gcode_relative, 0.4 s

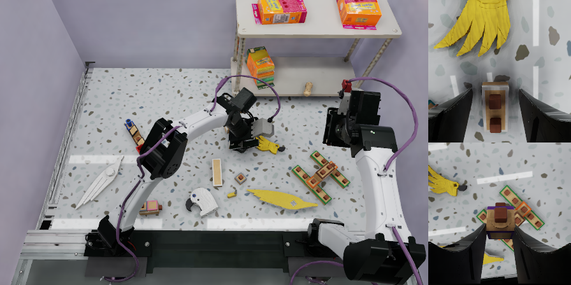R 271 -336 220, 64 -9 -76, -13 -99 1, 31. L 357 -95 17, -4 -50 -87, -100 8 0, 60. Camera -170 15 961, 49 0 -87, 0 -100 1

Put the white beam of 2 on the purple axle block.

T1 G91 G1 X0.0 Y0.0 Z0.0 A0.0 B0.0 C0.0 S0.0
T2 G91 G1 X-0.2 Y0.3 Z0.1 A-0.3 B-0.1 C0.3 S7.2
